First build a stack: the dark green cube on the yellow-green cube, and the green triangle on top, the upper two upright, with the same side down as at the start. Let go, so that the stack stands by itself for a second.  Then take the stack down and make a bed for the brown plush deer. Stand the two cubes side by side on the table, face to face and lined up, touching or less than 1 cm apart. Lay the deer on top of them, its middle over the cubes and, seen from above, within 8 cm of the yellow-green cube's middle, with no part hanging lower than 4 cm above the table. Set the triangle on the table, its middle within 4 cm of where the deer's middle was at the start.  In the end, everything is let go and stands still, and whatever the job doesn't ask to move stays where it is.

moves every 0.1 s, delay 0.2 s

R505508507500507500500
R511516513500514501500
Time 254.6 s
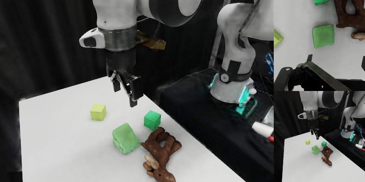C535 R492579351503600504559502419085e582458400

R515521517499517502500
R515519517499518502500
R515518517500519502500
R514519517500518502500
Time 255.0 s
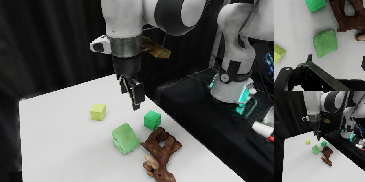C535 R496586356503600504541502409085e583458401

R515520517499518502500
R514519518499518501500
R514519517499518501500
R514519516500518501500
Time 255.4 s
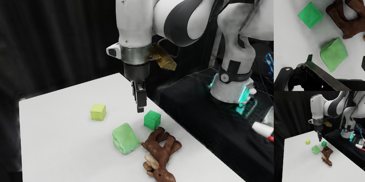C535 R502594363502600503514502401085e584457403

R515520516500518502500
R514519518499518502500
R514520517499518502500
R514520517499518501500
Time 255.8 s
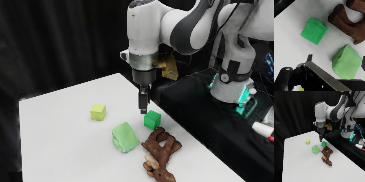C535 R508603370502600502486502401085e584457404

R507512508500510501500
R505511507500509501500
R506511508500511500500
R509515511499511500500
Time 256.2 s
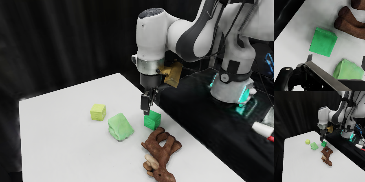C535 R513609376501600501466501406085e583457404

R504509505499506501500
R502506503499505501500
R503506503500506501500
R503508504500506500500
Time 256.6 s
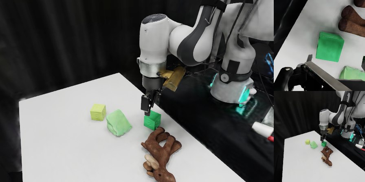C535 R515614379501600500453501411085e581458403

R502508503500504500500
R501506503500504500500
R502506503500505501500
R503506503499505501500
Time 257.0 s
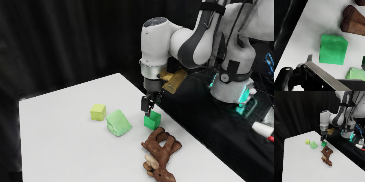C535 R517616380501600500448501415085e579459403

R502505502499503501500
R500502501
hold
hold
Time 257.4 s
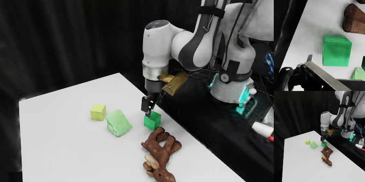C535 R517618382500600500443500418085e578459402

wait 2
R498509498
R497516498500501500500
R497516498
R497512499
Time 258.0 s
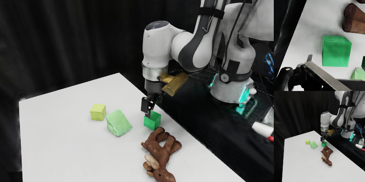C535 R517620381500600500443500418085e577460402

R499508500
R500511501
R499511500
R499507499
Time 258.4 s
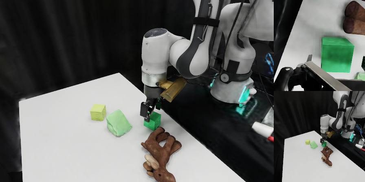C535 R517626381500600500442500418085e571463398

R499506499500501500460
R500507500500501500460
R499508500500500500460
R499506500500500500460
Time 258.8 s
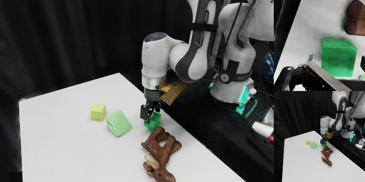C535 R517628381500600500442500419078e568465397

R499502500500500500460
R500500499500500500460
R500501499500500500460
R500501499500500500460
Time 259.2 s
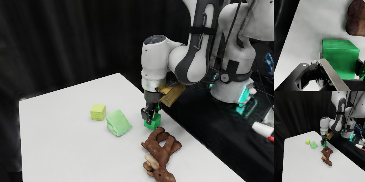C535 R516630381500600500442500419049e567466397

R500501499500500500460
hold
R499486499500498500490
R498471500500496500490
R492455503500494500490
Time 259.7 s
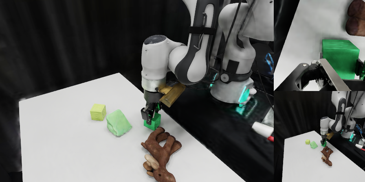C535 R516629381500600500442500418049e568465397

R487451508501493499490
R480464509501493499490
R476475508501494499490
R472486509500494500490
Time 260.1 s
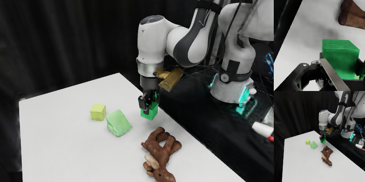C535 R512613381500600500450500413049e579459403

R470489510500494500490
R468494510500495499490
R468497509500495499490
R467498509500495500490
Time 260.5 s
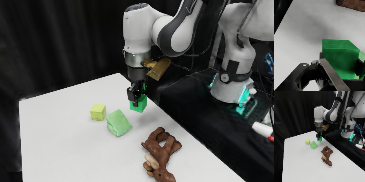C535 R500607384500600500458500409049e579459405

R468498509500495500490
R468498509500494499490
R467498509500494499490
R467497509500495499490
